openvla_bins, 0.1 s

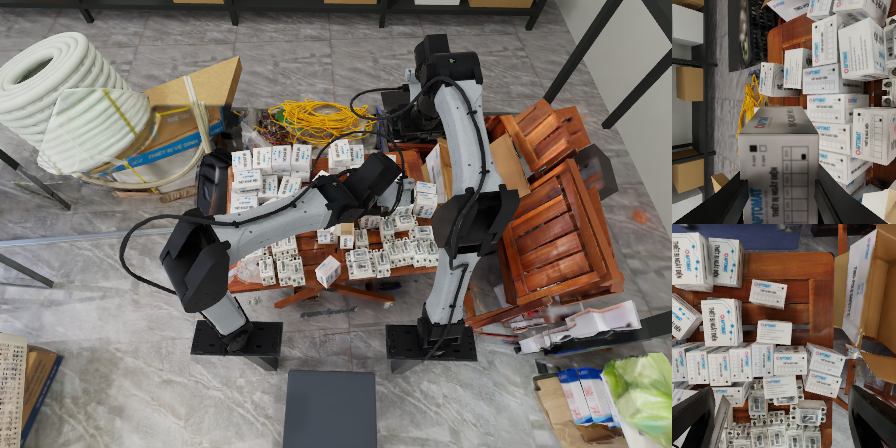R 178 -205 804, -4 17 98, 99 -9 6, 78. L 86 -93 813, 28 -30 91, 8 95 29, 31. Camera 869, 0 -48 -88

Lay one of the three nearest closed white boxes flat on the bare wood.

119 136 127 123 129 128 201 137 133 132 147 126 130 65
